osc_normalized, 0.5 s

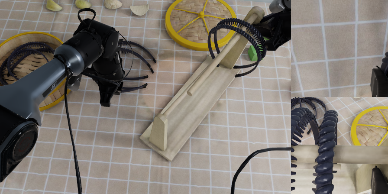R 544 -187 194, 42 67 -62, 86 -52 2, 11. L 422 126 56, 10 -6 -99, 100 -2 10, 2. Camera 6 0 753, 50 6 -86, 12 -99 0

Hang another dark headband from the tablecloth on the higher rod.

[0.000, 0.000, 0.000, 0.000, 0.000, 0.000, 0.87, -0.025, 0.006, 0.134, 0.000, 0.000, 0.000, 1.00]
